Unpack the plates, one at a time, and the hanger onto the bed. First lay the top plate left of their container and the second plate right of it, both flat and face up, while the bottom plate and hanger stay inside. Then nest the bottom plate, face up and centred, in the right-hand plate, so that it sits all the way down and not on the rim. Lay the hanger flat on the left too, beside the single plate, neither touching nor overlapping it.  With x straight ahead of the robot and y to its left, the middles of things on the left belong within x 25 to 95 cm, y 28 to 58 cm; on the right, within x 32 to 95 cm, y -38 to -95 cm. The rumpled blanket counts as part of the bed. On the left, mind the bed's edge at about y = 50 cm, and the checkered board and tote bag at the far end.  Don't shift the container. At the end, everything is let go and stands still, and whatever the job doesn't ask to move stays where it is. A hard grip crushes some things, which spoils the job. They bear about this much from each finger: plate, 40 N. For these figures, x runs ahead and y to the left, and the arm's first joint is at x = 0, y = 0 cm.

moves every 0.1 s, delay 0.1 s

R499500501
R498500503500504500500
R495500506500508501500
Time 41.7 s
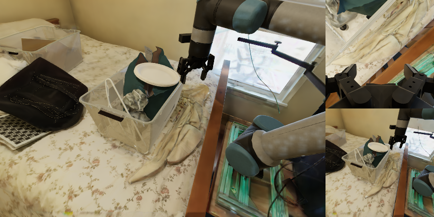C541 R537584387501600500592499539085

R492500510499514501500
R488501514499520502500
R485501519499526502500
R482501523498531503500
R480502527498536503500
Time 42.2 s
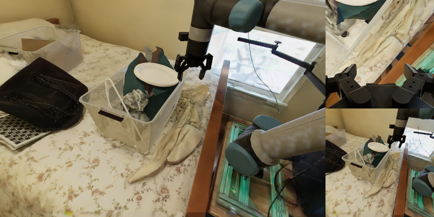C541 R534584390500600500597500524085

R478503531497540503500
R476503534497543503500
R475504537497545503500
R474505539496547503500
R474506540496549503500
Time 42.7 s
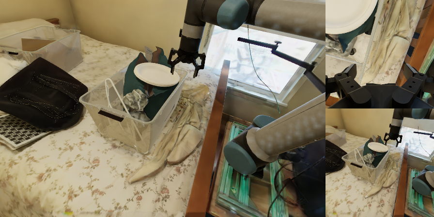C541 R527584400496600498599503483085

R474507541495549503500
R475508542495549503500
R476509542494548503500
R478509541494547503500
R479510539494545503500
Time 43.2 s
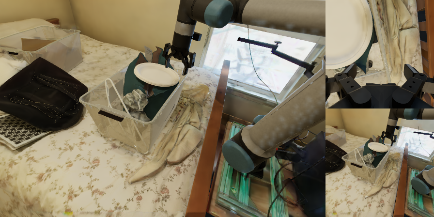C541 R519586412492600496578504437085

R481510537494542503500
R483509534495538502500
R486509530495533502500
R488508526495528501500
R491507521496523501500
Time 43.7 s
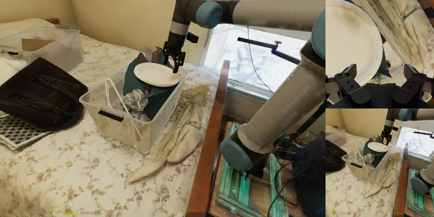C541 R514589422487599496545502411085

R493505516497517501500
R496504510498511501500
R498503506499506500500
R499502503499503500500
R500502502
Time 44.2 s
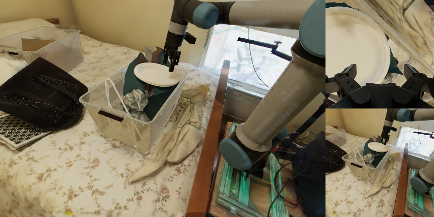C541 R512590427485599495530500404085

hold
hold
hold
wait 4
R499504496500500500460
R498509493500500500460
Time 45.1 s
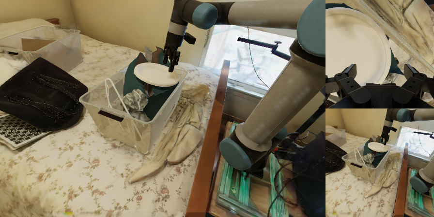C541 R512590427485599495528499404085

R497514490500500500460
R496518487
R496520485500500501465
R496518486500500501479
R497519487500500501493
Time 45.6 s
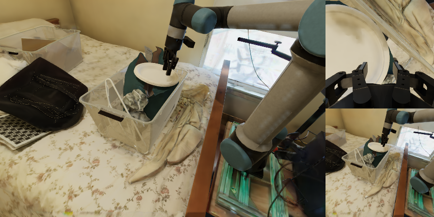C541 R511594425485599495528499404046

R497520488500500500495
R497521489
R497521490
R497523492
R497524494
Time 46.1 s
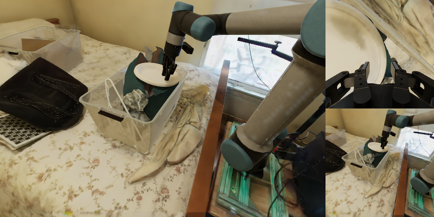C541 R510600422485599495528499404040

R497520495
R498518496
R498516497
R498513497
R499510497
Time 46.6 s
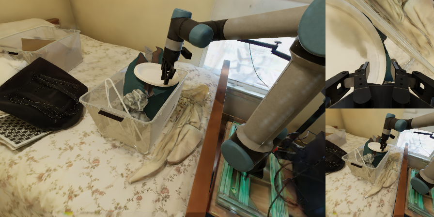C541 R510605422485599495528499404040

R499507497500499500460
R500505497500499500460
R500504497500499500460
R500503498
R500502498500500500470
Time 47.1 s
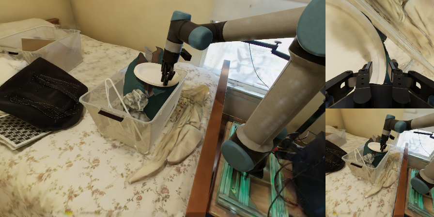C541 R509607421485599495528499404024

R499502498500500500481
R500501499500500500481
R500500499500500500481
hold
hold
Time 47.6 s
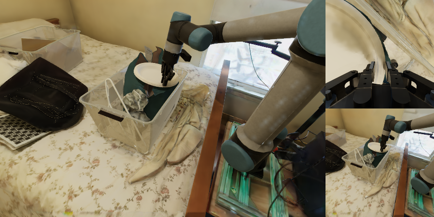C541 R509607421485599495528499404019

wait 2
R501494499501500500490
R502488499502500500490
R503487499
R504483497504501501490
R504480495506501502490
R504480494507501503490
R505482490508501503490
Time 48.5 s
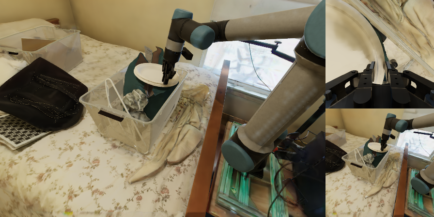C541 R510604420485599497528502404018

R506485487508501503490
R507487485508501503490
R505490488506501502490
R505494488506501502490
R504497488506501502490
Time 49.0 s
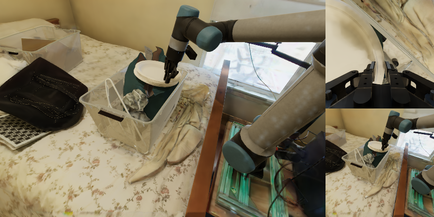C541 R512600416482598504527509404018

R504498488506501502490
R502500491506501502490
R501501494505501501490
R500501497504501501517
R500501499503501501517
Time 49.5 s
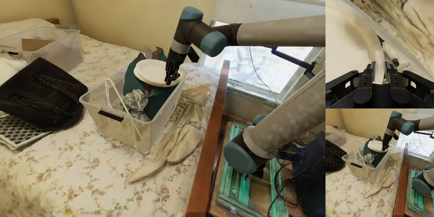C541 R513600412481598510526515405017

R500500500502500501517
R500499501501500501517
R500499501501500500515
hold
hold
